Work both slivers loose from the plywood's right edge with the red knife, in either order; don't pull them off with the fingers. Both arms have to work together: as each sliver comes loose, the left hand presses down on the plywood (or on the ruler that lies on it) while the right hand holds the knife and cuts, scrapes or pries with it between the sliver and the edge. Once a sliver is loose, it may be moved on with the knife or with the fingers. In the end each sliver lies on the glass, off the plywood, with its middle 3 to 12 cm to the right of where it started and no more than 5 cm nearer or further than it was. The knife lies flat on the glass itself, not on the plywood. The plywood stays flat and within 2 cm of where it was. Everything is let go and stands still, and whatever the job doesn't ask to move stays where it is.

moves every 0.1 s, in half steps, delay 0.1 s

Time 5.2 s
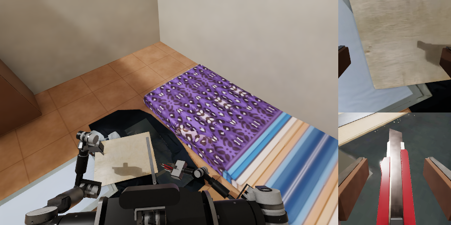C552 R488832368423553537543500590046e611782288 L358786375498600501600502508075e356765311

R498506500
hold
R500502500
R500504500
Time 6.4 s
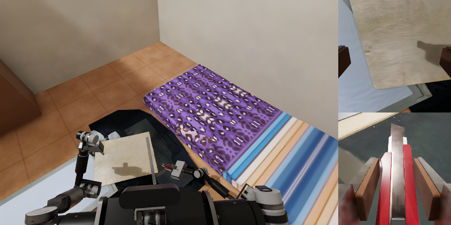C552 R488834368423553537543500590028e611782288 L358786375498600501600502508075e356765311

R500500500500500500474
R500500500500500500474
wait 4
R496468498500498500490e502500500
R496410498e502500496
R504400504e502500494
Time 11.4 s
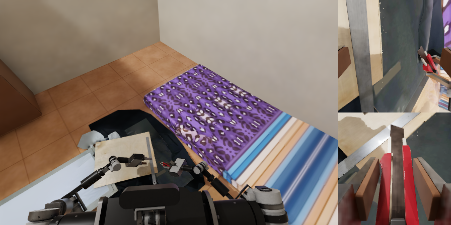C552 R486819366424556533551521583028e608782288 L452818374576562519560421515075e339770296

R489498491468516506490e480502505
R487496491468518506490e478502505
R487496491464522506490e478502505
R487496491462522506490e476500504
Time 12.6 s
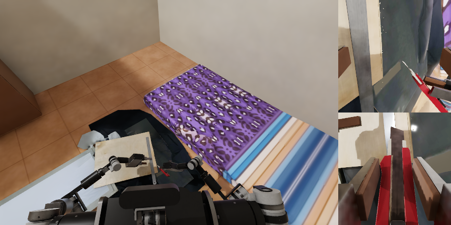C552 R479817358430570517571570502027e593783291 L452818374576562519560421515075e339770296

R495492488460532499490e470498506
R497492488462532500490e474498502
R497494486462532498490e474498502
R499494490464532498490e474496504
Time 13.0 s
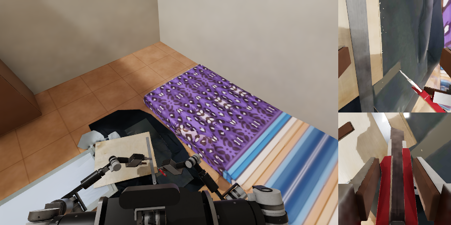C552 R478815355434574512567565464027e588782292 L452818374576562519560421515075e339770296

R499492490466532498490e476496502
R501492488466530496490e476496502
R501492488468528496490e476496502
R501492490472528496490e478496501
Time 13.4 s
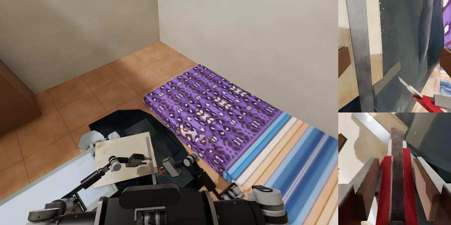C552 R478814353438578507557550435027e583781292 L452818374576562519560421515075e339770296

R501494490474526496490e482496501
R501494490476524496490e482496501
R501494492478522497490e484496501
R500494494482520497490e486498501
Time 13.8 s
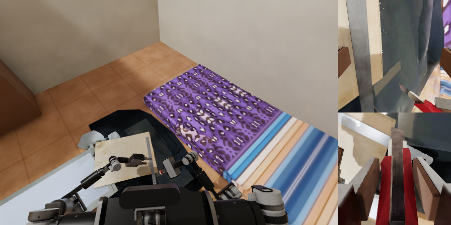C552 R478813350441581503544535417027e579781293 L452818374576562519560421515075e339770296

R502496494484516497490e488498501
R502496494488512497490e490498501
R502498496492510498490e492498499
R502498498494506498490e494498500
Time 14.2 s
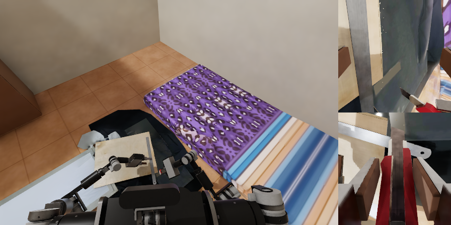C552 R479812349443582501535525410027e577780293 L452818374576562519560421515075e339770296

Re496500500
hold
hold
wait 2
R496508500 L502510500500500500486
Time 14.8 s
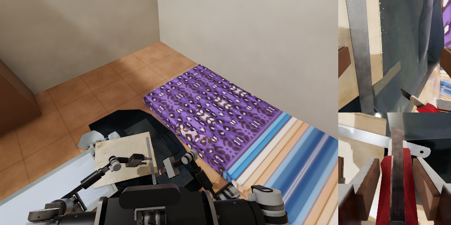C552 R479812349444583501534524409027e576780293 L452818374576562519560421515075e339770296

R492514501 L502518500500500500486
R494516502 L502518500500500500493
R494514502 L502516502
R494512502 L504516502
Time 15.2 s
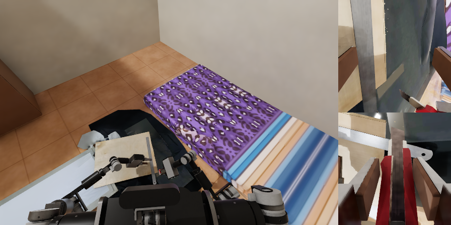C552 R478814350444583501533523409027e576780293 L453821374576562520560421515062e340770295

R496510502 L504514500
R496510502 L502512500
R496508502 L500510500
R496508502502498498490 L502510502
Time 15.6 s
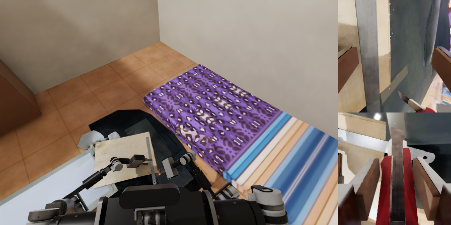C552 R477816350444583501533523409027e575780293 L453824374576562520560421515061e341771295

R496506502 L502510502e510506495
R496506500 L502508500e510506493
R498506500 L502508500
R498506500 L500506500
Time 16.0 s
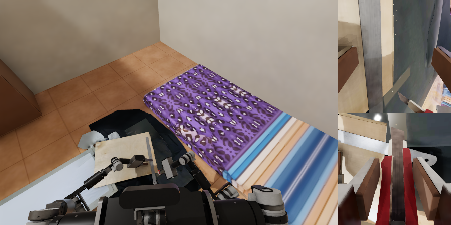C552 R476818350444583501534524409027e575780293 L454826375576562520560421515061e343771295

R498504502e507500508 L500504500
R498502502e507500508 L500504500
R500504502 L498504500
R498504500 L498504498
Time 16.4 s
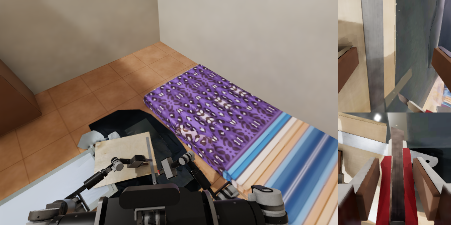C552 R475819351444583501534524409027e576780294 L454826375576562520560421515061e343771295

R498504500 L498504498
R498504502 L498504500
R498504502 L498504500
L498506498
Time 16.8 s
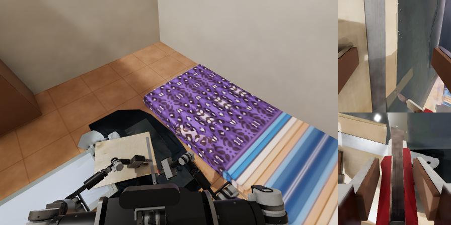C552 R475820351444583501534524409027e576780294 L453827374576561520559421515060e343772294

L498506498
L496506498
L498506498
L500500500
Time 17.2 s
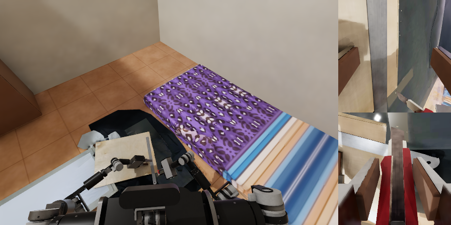C552 R475820351444583501534524409027e575780294 L453827374577561520559421515059e343771294

L500500500
L504500500
L504494502
L502496502
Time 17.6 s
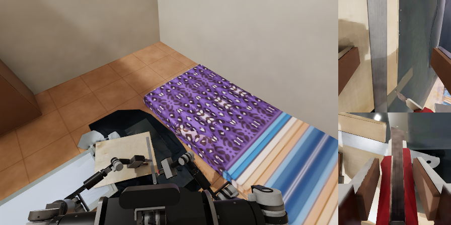C552 R475820351444583501534524409027e575780294 L453826374576562520560421515059e343771295

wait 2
R502500502 L500502500
hold
R504500502
R504500502
L500502498
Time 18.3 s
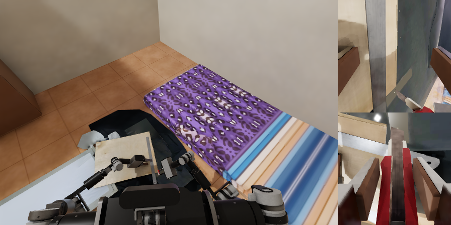C552 R475820351444583501534524409027e576780294 L453826375576562520560421515059e343771295

L498502498
L498504500
hold
hold
hold
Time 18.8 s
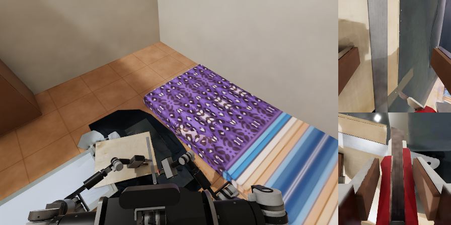C552 R475820351444583501534524409027e576780294 L453827374576562519560421515059e343771295

hold
hold
R500500502
R498502504
R498502504
R498502504
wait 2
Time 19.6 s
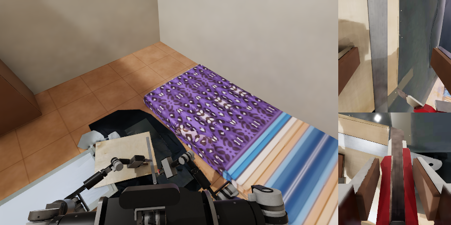C552 R475820352444583501534524409027e575780295 L453827375576562520560421515059e343771295

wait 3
R500500504
R498500506
R498500504
R498500502
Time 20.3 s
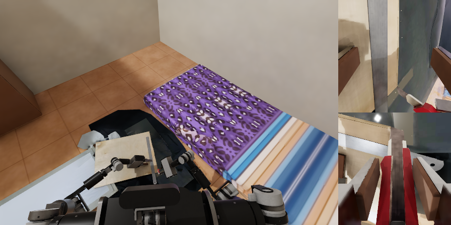C552 R475820353444583501534524409027e575779295 L453827375576562520560421515059e343771295

R496500500
R496500502
R498500504
R500500506504500500490
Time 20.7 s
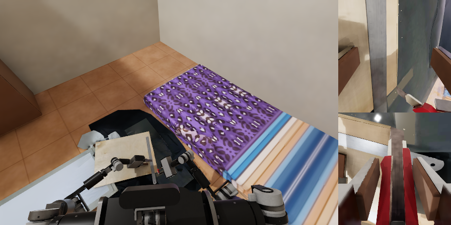C552 R474820353444583501534524409027e575779296 L453827375576562520560421515059e343771295

R500502506
R500502504504500502490
R500500504e512502503
R500502504504500500490e512502505
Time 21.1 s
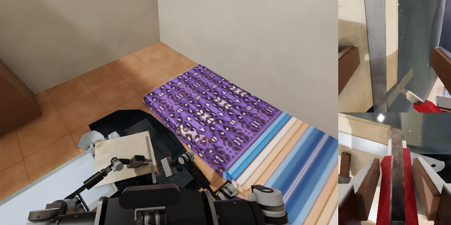C552 R474820354443582503534527410027e575779295 L453827375576562520560421515059e343771295

R500502506
R500502504504500502490
R500500504
hold
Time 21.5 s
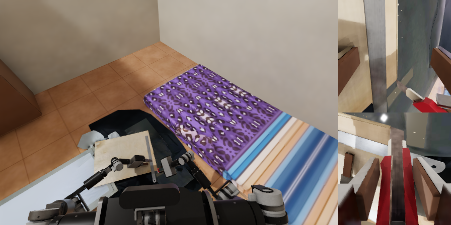C552 R474821355443582506534530411027e577780296 L453827375576562520560421515059e343771295

hold
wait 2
R502500496
R502500494498500500490
R502500494496500498490
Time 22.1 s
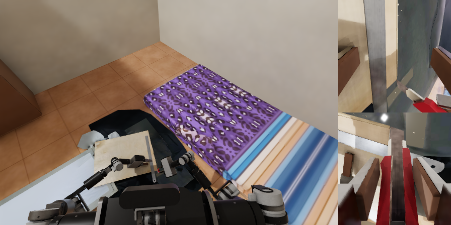C552 R474821355443582505534530411027e577780296 L453827375576562520560421515059e343771295

R502498496496500498490 L500500498
R502498496
R502498496496498500490
R500498494
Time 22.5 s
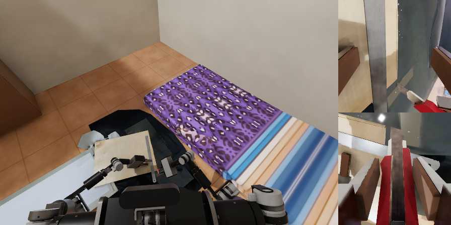C552 R475820354443582503535527410027e577780296 L453827374576562520560421515059e343771294

R500498496
R502500496498500498490
R502500496 L500500500
R500498496498500500490
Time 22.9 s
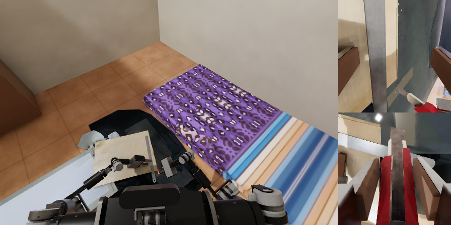C552 R475820353444583501536525410027e577779297 L453827374576562520560421515059e343771294

R502498494496500500490 L500502500
R502498496
R500500498
hold
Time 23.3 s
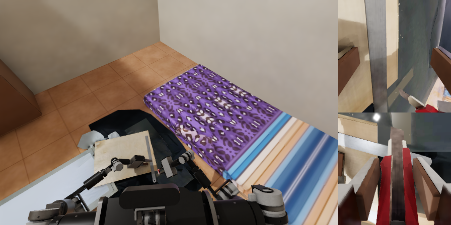C552 R475820352444583500536524410027e577779297 L453827374576562520560421515059e343771294

L498502500
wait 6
L498502500
L498504498
L498504498
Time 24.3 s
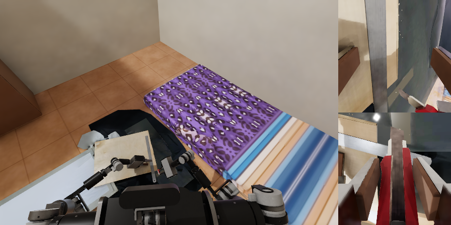C552 R475820352444583500536524410027e577779297 L453827374577561520559421515059e343771294

L498504500
L498504498
L498504498
L498504498
L498504498
L498504500
L498504500
L498504498
L498504498
L498504498
L498504498
L498504500
hold
L498504498
L498504498
hold
R500500498 L500504496
R500500496498500500490 L500504494
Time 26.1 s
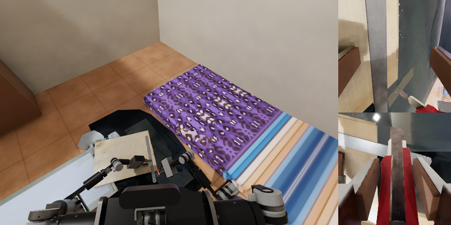C552 R475820352444583500536524410027e577779297 L453827374577561520559421515058e342772294

R502500496 L501504492
L501504492
L501504490
L501504490
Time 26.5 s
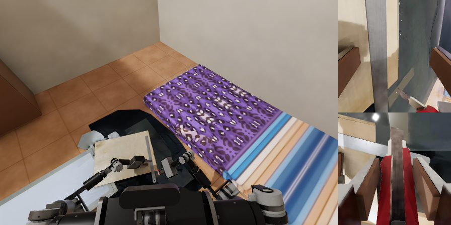C552 R475820351444583499536523409027e577779296 L453827374577561520559421515058e342772293

L502504492
L502504492
L503504490
L503504490
